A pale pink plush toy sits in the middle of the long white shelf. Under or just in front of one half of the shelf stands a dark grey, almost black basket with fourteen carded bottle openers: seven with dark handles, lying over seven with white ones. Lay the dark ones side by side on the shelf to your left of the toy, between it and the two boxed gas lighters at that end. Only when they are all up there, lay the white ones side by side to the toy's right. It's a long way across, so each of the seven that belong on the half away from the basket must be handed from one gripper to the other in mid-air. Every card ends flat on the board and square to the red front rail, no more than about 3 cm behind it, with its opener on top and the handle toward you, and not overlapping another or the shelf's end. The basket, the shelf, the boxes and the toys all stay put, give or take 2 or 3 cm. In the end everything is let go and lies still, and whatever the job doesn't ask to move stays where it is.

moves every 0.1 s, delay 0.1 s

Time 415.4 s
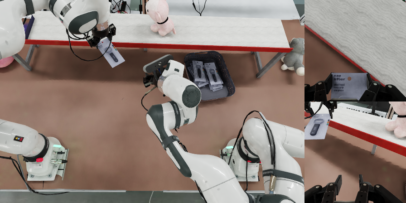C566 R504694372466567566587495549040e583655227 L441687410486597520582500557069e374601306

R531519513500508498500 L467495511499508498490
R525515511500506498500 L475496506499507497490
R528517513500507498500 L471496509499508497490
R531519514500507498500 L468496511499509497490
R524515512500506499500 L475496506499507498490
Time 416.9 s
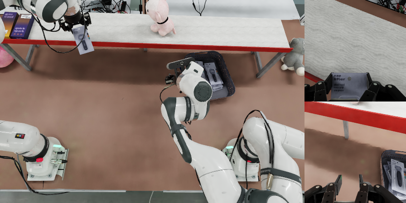C566 R536715383486574566596495527040e579657229 L409686430490597523593501536069e369600306

R528518518499505500500 L472498513499508498490
R521514515500504500500 L479498510499507497490
R525517516499504500500 L476499513499508497490
R528519517498504501500 L474499517499509497490
R521515515 L481500514499507497490
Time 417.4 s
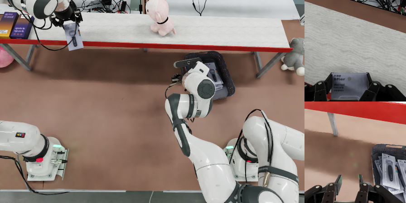C566 R545720387491576565598495520040e575658231 L400685435490597524596502529069e368600307

R526517516498503500500 L478501518499507497490
R528520517497503500500 L476501521499509496490
R520517513497502501500 L483500518499508496490
R524520514496502501500 L478499522499508496490
R526522514495503502500 L475498525499508497490
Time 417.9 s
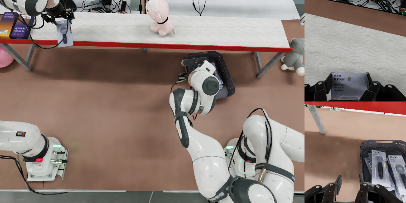C566 R556725392496577563599495512040e571658236 L390686440492597525597503522069e366601309

R519518511496501502500 L483498521499507497490
R524520512495502502500 L479498524499508497490
R527522514494502502500 L477499526499509496490
R520519511495501502500 L483499522499507496490
R524521513494502502500 L478499525499508496490
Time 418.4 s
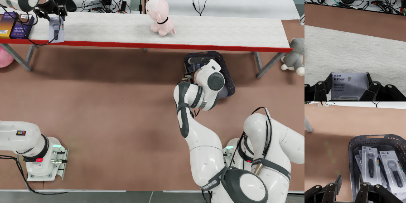C566 R566732396499580560600496506040e565657242 L379686447493597525599503515069e365601313

R526523514494503502500 L475499527499509497490
R518519511495501502500e484497525 L483498522500507497490
R518520513495501502500 L481499523500507496490
R515519513496500503500 L483500522501507496490
R513519514496500503500 L482500521501508496490
